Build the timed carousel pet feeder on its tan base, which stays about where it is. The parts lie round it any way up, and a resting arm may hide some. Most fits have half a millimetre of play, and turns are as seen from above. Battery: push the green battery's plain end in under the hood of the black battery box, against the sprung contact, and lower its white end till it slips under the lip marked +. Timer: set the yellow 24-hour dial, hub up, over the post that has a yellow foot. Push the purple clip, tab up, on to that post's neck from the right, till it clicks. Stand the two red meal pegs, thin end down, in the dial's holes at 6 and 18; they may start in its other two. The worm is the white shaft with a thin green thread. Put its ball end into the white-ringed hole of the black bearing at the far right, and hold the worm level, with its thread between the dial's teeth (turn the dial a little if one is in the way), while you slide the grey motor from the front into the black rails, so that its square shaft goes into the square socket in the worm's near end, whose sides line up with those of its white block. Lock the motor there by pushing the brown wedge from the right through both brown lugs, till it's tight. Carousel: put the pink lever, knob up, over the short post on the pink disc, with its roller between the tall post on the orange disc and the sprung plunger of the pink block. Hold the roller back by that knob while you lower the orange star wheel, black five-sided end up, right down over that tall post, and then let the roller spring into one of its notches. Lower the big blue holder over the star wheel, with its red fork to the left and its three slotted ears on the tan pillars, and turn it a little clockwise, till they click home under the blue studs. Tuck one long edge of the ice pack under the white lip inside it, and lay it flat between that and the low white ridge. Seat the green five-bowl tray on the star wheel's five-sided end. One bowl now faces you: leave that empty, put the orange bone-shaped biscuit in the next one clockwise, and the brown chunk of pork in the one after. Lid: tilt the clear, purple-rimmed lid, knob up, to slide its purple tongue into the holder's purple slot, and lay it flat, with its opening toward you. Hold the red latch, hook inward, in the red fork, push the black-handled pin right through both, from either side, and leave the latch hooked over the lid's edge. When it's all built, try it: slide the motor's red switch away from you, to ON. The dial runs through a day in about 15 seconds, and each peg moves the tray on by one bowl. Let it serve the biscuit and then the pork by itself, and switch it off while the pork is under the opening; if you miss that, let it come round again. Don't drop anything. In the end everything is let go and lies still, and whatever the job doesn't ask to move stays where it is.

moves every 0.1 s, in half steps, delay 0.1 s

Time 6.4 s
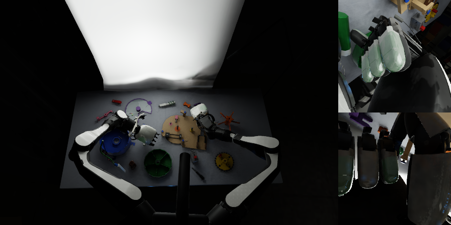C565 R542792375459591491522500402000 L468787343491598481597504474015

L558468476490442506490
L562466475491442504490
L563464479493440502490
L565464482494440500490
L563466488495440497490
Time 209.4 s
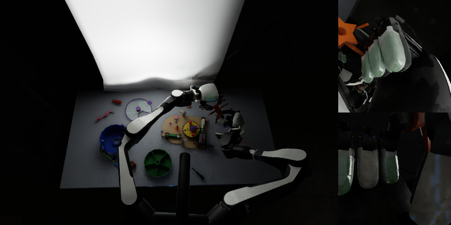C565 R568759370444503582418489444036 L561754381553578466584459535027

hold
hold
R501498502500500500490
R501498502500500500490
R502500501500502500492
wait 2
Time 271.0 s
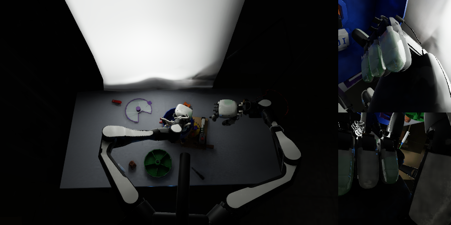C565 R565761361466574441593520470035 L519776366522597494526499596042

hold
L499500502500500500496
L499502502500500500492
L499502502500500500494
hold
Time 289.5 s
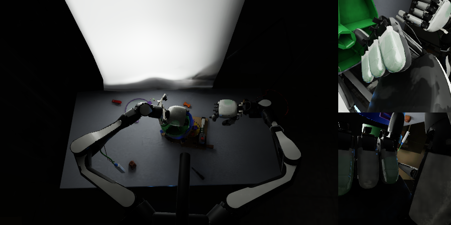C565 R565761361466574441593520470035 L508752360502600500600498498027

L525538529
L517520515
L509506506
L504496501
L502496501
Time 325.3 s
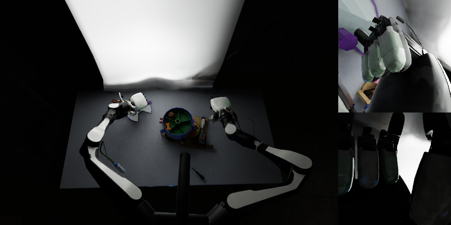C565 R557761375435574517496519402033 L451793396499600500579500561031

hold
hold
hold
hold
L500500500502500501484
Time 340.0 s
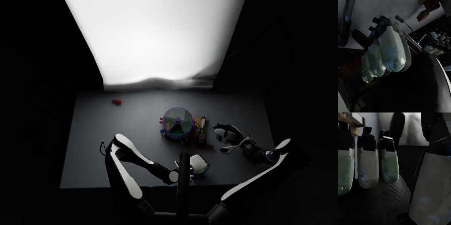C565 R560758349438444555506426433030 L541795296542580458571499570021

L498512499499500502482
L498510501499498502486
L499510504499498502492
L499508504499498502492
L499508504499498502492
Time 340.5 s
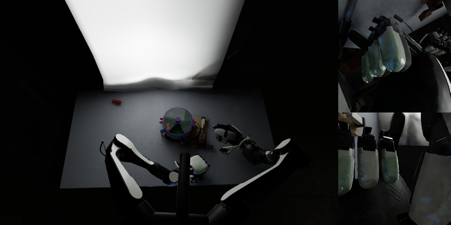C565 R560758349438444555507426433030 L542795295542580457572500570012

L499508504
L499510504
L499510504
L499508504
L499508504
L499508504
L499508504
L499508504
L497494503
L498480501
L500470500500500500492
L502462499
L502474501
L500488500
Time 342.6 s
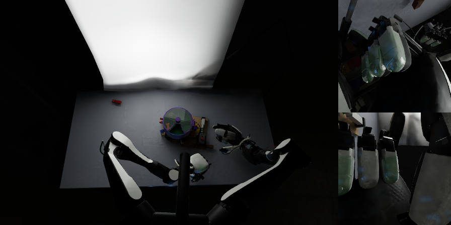C565 R560758349438444555507426433030 L541782296542581459572498569012

L500422593535496495492
L498426611538492496492
L497432621540490496492
L499436624540488498492
L500440628539488500492
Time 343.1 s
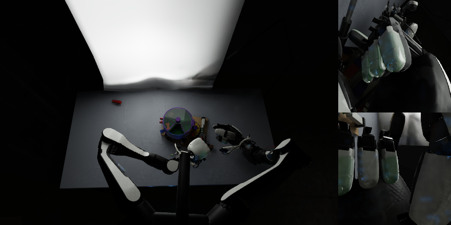C565 R560758349438444555507426433030 L542766318545588485569476568012

L500440628539486500492
L500440626541486500492
L503438625543486503492
L514448613540490504492
L526456600540492506492
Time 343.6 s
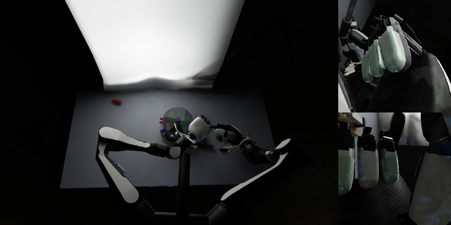C565 R560758349438444555507426433029 L542750351543587525562452562012

L539484549526496505492
L546506506512500503492
L535512486
L520508489
L507502498
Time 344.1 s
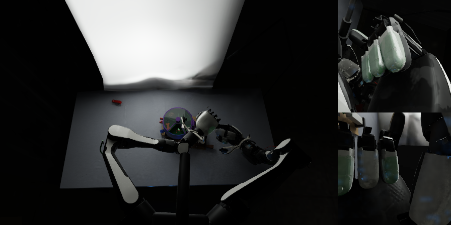C565 R560758349438444555507426433029 L549749356540585535563447556012

hold
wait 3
R497496503
R493494504500502500500
R490490506498502499500
R488488507
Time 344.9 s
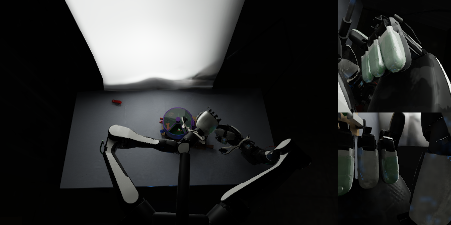C565 R558758349438445556507426434029 L549749356540585536563447556012

R489486510500502500500
R489484510500502500500
R492488506
R494488507500502500500
R492488508
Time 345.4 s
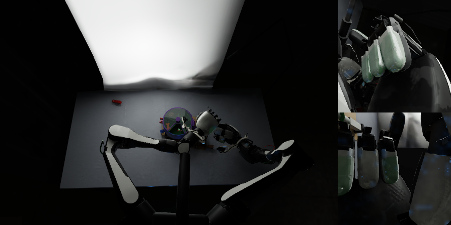C565 R556755350439445557506425434029 L549749356540585536563447556012

R489488510
R489488510498502499500
R491488510
R491486510
R491486510
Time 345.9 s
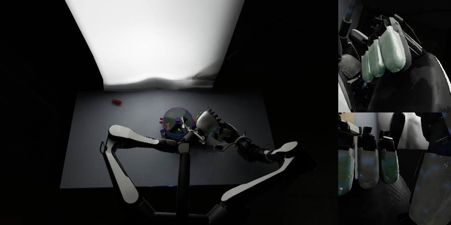C565 R553754352439446558505424435029 L549749356540585536563447556012

R489488510
R489490510
R489490510
R491488512
R491488512
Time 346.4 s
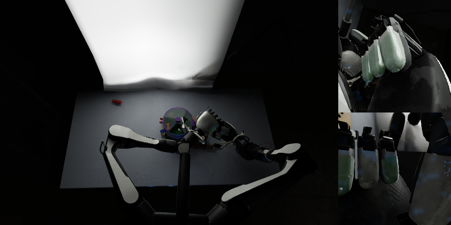C565 R551752354439446558505424435029 L549749356540585536563447556012

R491488510
R495492505
R499496504
hold
R501498502
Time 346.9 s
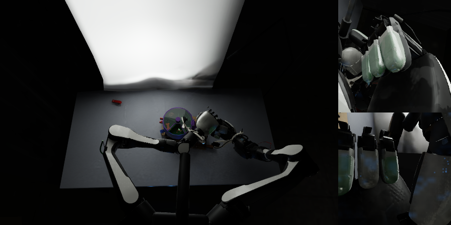C565 R549751355440446558505424435029 L549749356540585536563447556012

hold
R503498503
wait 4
R501498502500500500488
R500498500500500500488
R500498500500500500475
R500498500500500500481
R500500500501500498486
R500500500501500498486
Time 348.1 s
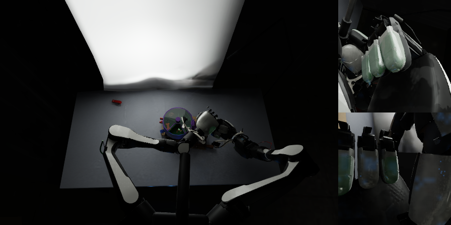C565 R550750355440446559505424435017 L549749356539584536563446556012

R500502500501500498486
hold
hold
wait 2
R500502500500500500514
R500500500500500500507
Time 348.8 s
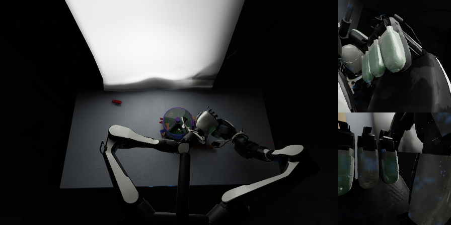C565 R550750355440446559505424435017 L549749356539584536563446556012

R500500500
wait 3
R503500497
R505502495
R507504496
R505504497
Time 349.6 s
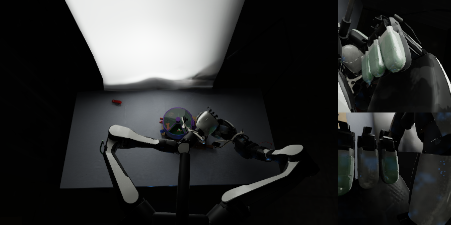C565 R550750355440446559505424435018 L549749356540585536563447556012

R502502499500500500481
R502500501500500500481
R502498501500500500489
R502498501500500500491
R500500500500500500491
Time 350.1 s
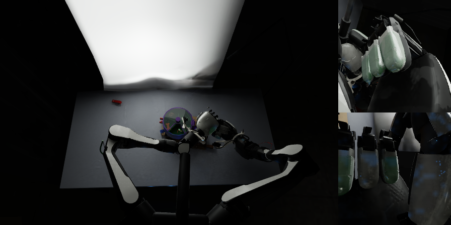C565 R551751354440446559505424435012 L549749356540584536564446556012

R500500500502500501491
hold
hold
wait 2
L498500501500500500515
L498500501500500500515
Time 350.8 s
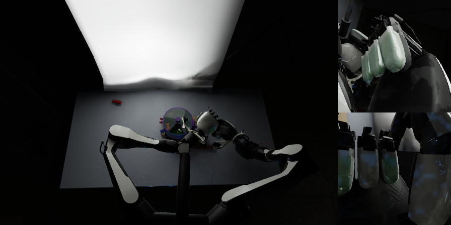C565 R551751354440446559505424435012 L549749356540584536564446556012

L498500501500500500511
L500500500500500500507
L502500499500502500505
hold
hold
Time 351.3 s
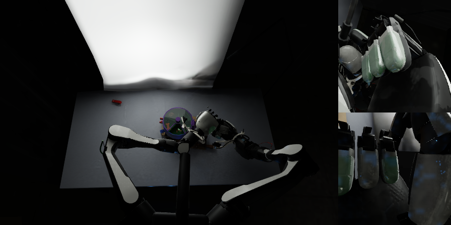C565 R551751354440446558505425434012 L549749356540584536563446556017

hold
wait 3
L494480490
L488462482
L476434475
L464420470502498499500
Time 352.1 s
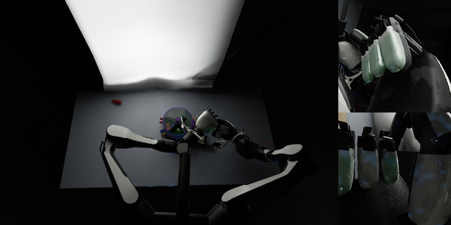C565 R551751354440446558505425434012 L547745354539585536564447556017

R507510487495504503491 L422440490507490504500
R517522475490508506491 L386468509508484510500
R484530459478520519491 L362510538503478519500
R446532447469528531491 L362534555502474523500
R401524435462528542491 L369554559497474526505
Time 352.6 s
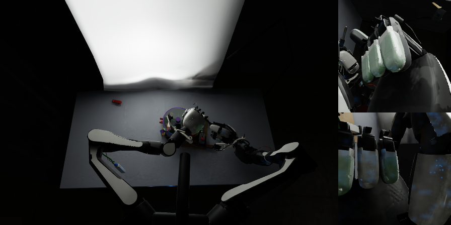C565 R550754350455447572504419442012 L523737358525586544562451561017

R380518436459524547491 L375562558495476526505
R364510442458522551491 L379562561495478526506
R355508446460520551491 L378564565495478526506
R347510454460518550491 L379564566496478524507
R340512456461516548491 L379564566494478523506
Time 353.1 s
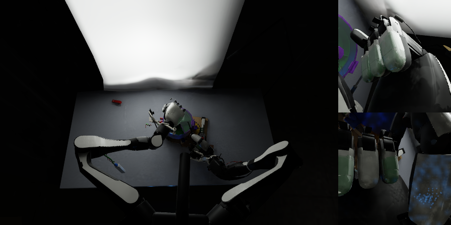C565 R523760339489465593524408468012 L496753371500591542559466573020

R337514459460516543491 L379562566494480523506
R336516461461516539491 L382562564494480523506
R342520465462522534491 L378562563494480523506
R351524467463530530491 L380560562492480523506
R384528476472530520491 L381560560492482523506
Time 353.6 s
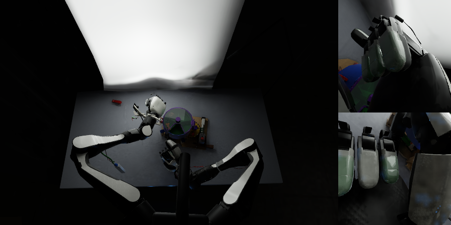C565 R493767333520499598545411490012 L468768386476591535551481584023

R415528484480524511491 L383560560492482521505
R455530507490514506491 L384562556492484521500
R481532526 L384562556492484521500
R496520524 L391556552494486521500
R503510513 L399550546495486519500
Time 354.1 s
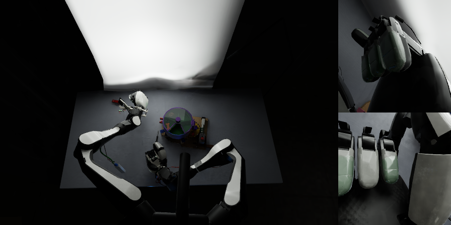C565 R481774335530508595549413492012 L439782399457587524541494591024

R501504502 L425538534494490515500
L446530525495492511500
L476518512498496506500
L497512503
L504506499
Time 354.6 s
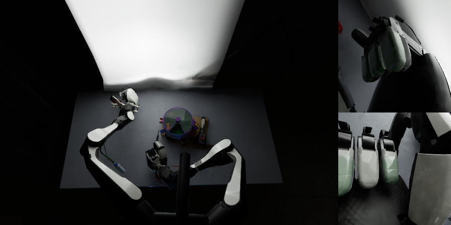C565 R482774335530508595549413492012 L427787405449584519535500594024

L506504500
hold
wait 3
L488510505497500503500
L477516508497498505500
L473516509497496505500
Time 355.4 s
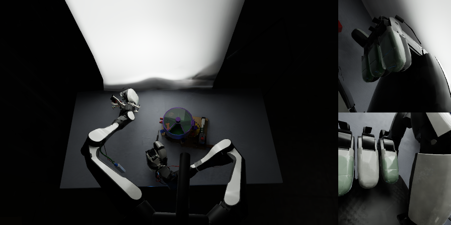C565 R482774335530508595549413492012 L426789405448583518535501594024

L477514508
L486516505
L491516502
L493516502
L493516502
